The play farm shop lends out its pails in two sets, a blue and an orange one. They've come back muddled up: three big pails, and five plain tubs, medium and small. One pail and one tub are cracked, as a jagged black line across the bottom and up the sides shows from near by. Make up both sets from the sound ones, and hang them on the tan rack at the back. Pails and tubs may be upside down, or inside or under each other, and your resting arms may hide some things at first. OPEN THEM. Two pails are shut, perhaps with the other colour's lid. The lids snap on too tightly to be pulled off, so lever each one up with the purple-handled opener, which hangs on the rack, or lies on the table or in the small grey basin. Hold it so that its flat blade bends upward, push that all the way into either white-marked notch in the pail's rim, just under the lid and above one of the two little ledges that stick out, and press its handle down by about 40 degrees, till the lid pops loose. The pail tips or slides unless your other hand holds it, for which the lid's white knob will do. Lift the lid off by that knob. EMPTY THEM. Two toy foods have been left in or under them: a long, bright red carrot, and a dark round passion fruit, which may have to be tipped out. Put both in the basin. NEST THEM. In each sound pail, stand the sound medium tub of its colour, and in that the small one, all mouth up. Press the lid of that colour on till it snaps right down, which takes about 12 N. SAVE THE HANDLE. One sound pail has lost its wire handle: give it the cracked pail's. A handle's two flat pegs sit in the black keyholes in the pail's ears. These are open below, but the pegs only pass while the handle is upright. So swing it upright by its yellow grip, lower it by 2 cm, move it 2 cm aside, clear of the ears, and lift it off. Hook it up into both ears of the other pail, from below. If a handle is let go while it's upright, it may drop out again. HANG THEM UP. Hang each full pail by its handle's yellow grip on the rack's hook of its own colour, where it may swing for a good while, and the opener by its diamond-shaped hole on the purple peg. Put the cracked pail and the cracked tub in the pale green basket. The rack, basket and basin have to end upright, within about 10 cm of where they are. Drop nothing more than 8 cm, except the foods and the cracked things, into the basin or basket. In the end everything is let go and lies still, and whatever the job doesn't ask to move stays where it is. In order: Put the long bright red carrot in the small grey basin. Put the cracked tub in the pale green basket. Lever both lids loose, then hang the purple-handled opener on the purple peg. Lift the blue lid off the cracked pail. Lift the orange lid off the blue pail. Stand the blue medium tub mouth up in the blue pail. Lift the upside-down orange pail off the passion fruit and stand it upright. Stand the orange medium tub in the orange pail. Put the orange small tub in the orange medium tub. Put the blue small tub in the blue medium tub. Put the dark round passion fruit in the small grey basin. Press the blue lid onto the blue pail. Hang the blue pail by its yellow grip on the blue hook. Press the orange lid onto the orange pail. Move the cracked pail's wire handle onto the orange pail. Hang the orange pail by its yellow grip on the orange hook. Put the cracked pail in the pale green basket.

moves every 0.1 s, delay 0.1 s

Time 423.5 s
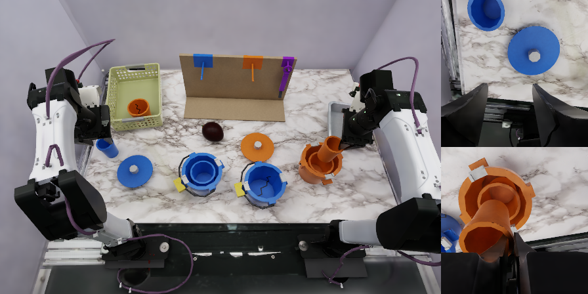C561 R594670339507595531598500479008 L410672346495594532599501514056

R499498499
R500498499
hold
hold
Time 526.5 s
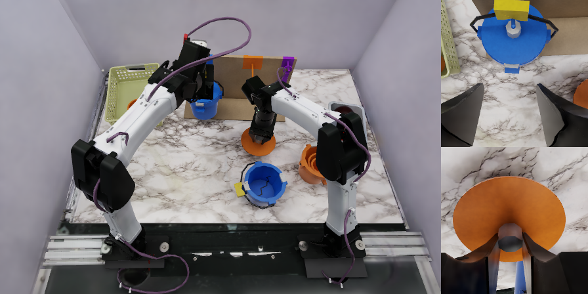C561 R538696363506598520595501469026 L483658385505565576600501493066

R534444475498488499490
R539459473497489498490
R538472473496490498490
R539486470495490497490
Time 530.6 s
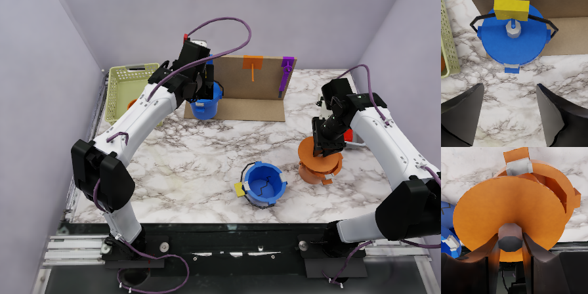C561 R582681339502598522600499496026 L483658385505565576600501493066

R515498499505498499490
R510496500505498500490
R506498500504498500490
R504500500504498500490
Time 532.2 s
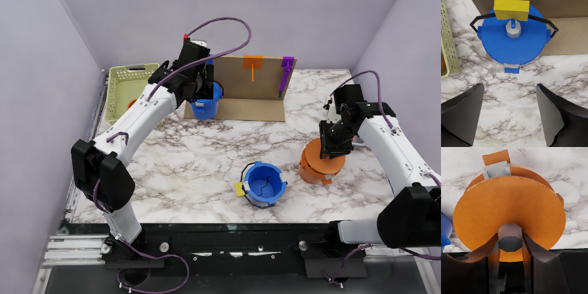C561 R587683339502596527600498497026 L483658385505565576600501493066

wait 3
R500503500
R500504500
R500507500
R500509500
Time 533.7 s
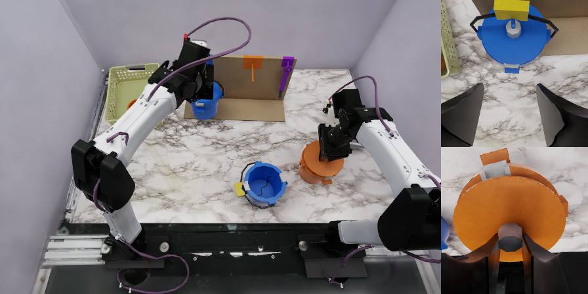C561 R587687338502596527600498497026 L483658385505565576600501493066

R500505498
R500504498
R500503498
R500502498
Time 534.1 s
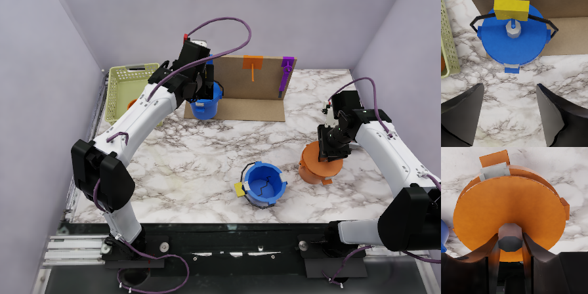C561 R587688338502596527600498497026 L483658385505565576600501493066

R500502498
R500502498
R500502498
R500502498
R500502498
R500502498
R500502498
R500502498
R500502498
R500505496496500500490
R500509493493500500490
R500515489487500500490
R500522485482500500490
R500525482479500500490
R500524478478500500490
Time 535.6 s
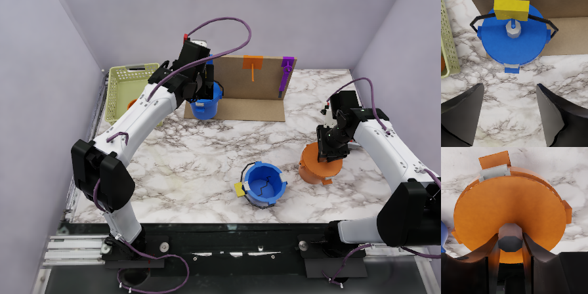C561 R587690339502597523600499497026 L483658385505565576600501493066

R500523476480500500490
R500524474481500500490
R500525473481499500490
R500526472481499500490
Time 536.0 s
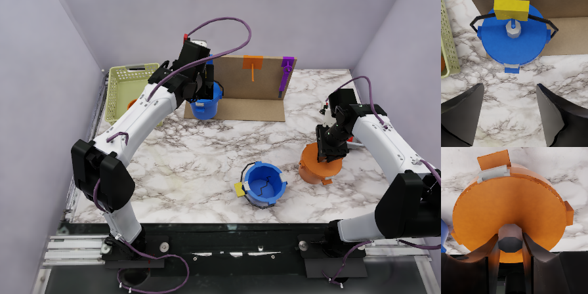C561 R587690339502598520600499497026 L483658385505565576600501493066

R500528471481499500490
R500528470480500500490
R500529468479500500490
R500529467479500500490
R500523474483499500490
R500516480487499500490
R500505491493499500490
R501497500499500500490
R501494500
R500490499
R500489499
R500487499
R500487500
R500488501
R500488504
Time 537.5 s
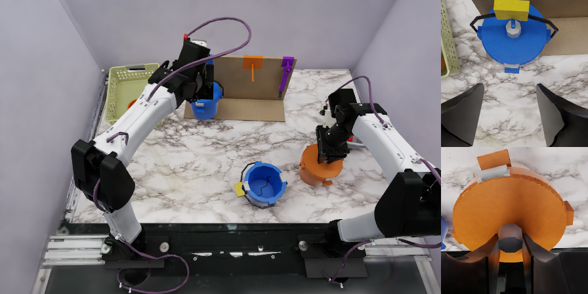C561 R587690337502599517600499497026 L483658385505565576600501493066

R500488505
R500488506
R500488506
R500489506
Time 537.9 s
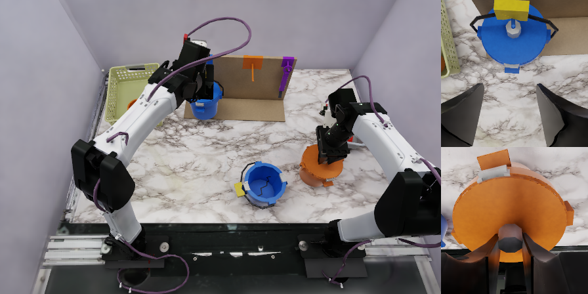C561 R587689337502599515600499497026 L483658385505565576600501493066

R500492506503499500490
R500496503
R500498501
hold
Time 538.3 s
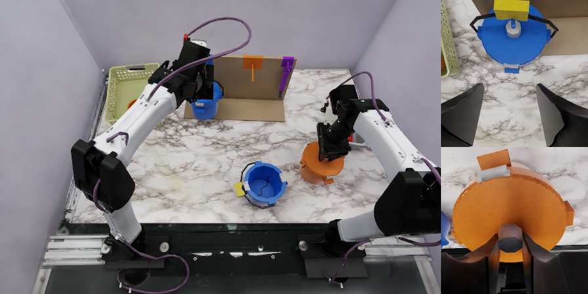C561 R587687338502599517600499497026 L483658385505565576600501493066

hold
hold
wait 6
R500501501
R500502501
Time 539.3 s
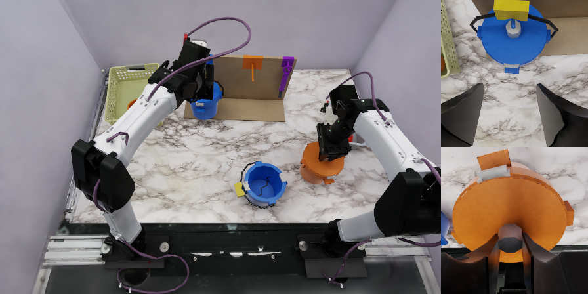C561 R587687338502598517600499498026 L483658385505565576600501493066

R500506501
R500509501
R500510500
R500512498
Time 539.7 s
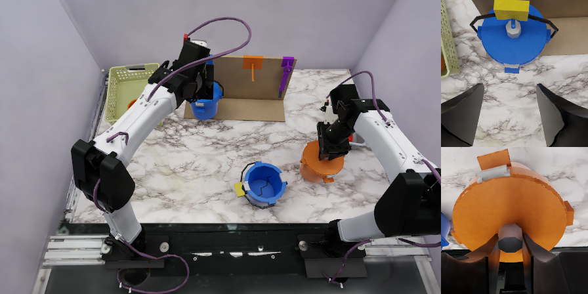C561 R587687339502598519600499498026 L483658385505565576600501493066

R500511496
R500510495
R500509496
R500509496
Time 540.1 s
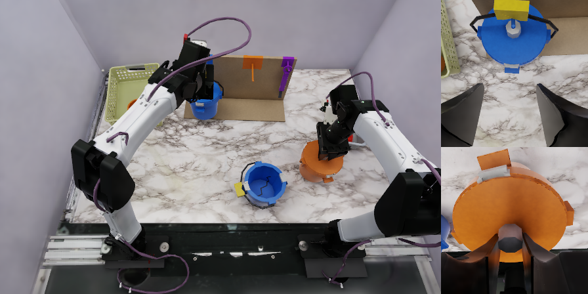C561 R587688339502598520600499498026 L483658385505565576600501493066

R500508496
R500507496
R500504497
R500503499
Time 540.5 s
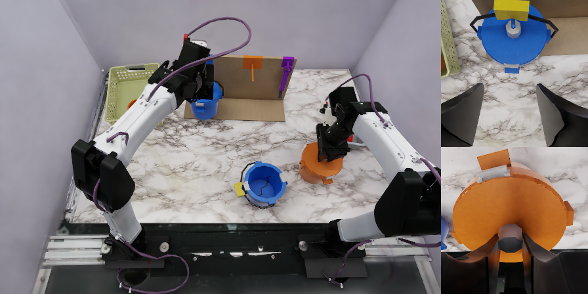C561 R587689338502598518600499498026 L483658385505565576600501493066

hold
hold
hold
hold
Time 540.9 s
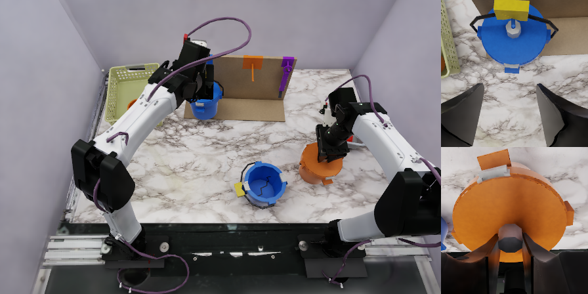C561 R587690338502598518600499498026 L483658385505565576600501493066

R500500500500500500525
R500500500500500500525
R500500500500500500524
hold
hold
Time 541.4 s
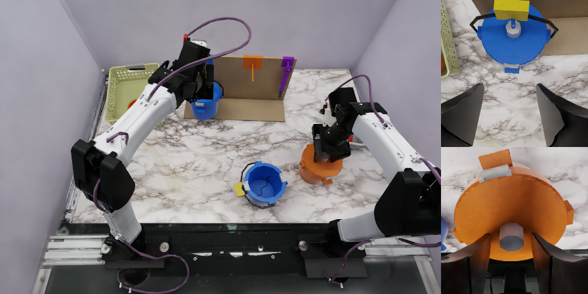C561 R587690338502598519600499498050 L483658385505565576600501493066

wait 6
R500496499
R500492499
R500485499
R500477500
R497467500501494501521
R495461498501489501521
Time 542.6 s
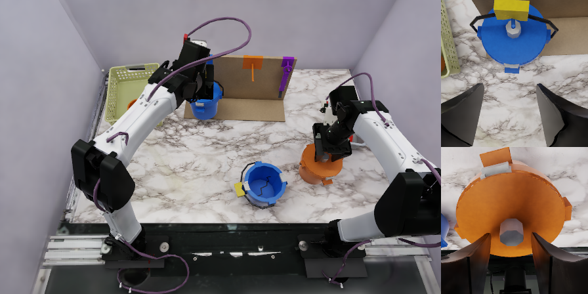C561 R587686339502598519600499498055 L483658385505565576600501493066

R486462492501482502515
R478465487500476503500
R468473483500472504500
R463479481500471505500
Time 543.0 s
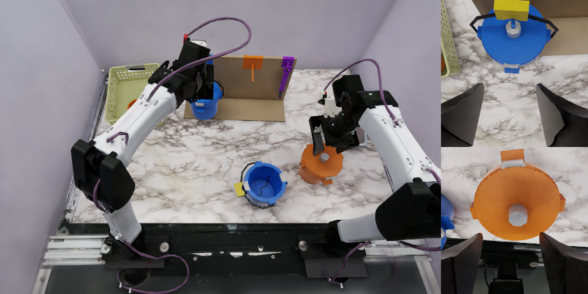C561 R582676338496597522598500517070 L483658385505565576600501493066

R460485481500471505500
R459488482501472505500
R458491484502472505500
R457493484502472505500
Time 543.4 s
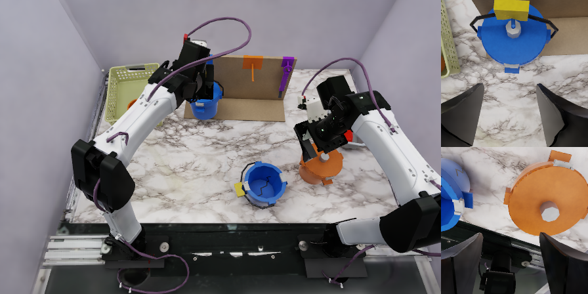C561 R570673333486597521589503545070 L483658385505565576600501493066

R457496484502473505500
R456499484502473505500
R456502485502473506500
R456505486502473506500
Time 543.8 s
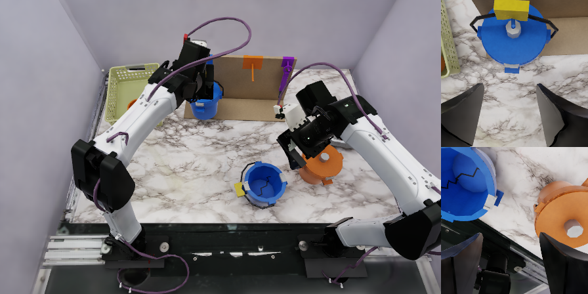C561 R557672328477596518573505568070 L483658385505565576600501493066

R456508486502473506500
R456509486502473506500
R455511486502473506500
R455513487502472505500
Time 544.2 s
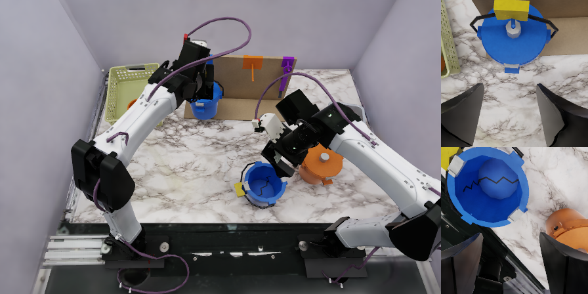C561 R545673324468594513551505586070 L483658385505565576600501493066

R454516487501472505500
R454518488501472504500
R455520488501472504500
R456520488501472505500
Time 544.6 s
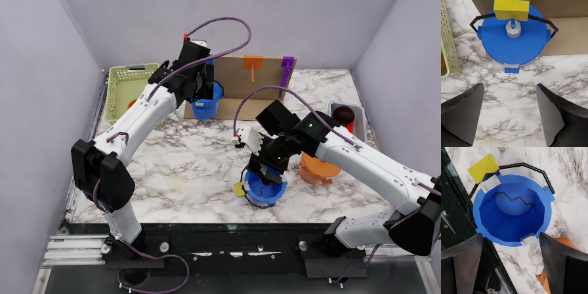C561 R532676320462592506525504597070 L483658385505565576600501493066

R468516491500480504500
R471516492500481504500
R474516493500483503500
R473517491500482503500
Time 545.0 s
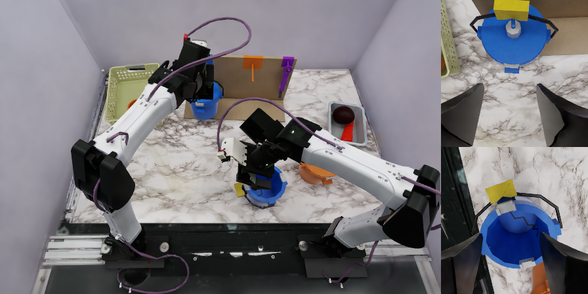C561 R524679318458591501506502600070 L483658385505565576600501493066

R479516492499486502500
R483516493499487502500
R486515494499489502500
R486515494498489502500
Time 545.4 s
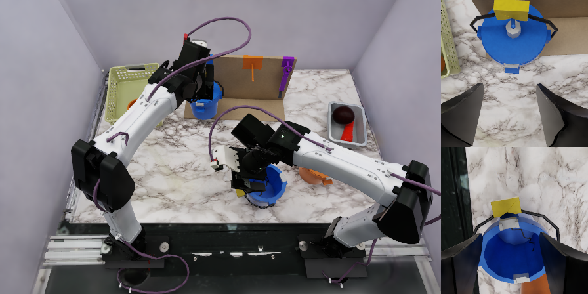C561 R519681316456590497494500600070 L483658385505565576600501493066

R487516493498489501500
R487515493498490501500
R489514494498491501500
R490514493497492501500
